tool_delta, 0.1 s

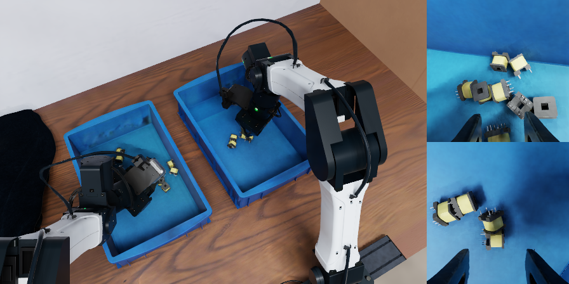R 92 769 528, -14 98 12, 61 -1 79, 38. L -155 782 387, 42 62 67, 68 27 -68, 32. Camera 834, 0 85 53, 100 0 0

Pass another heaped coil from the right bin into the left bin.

R493497520502498501501 L500500500500500500501
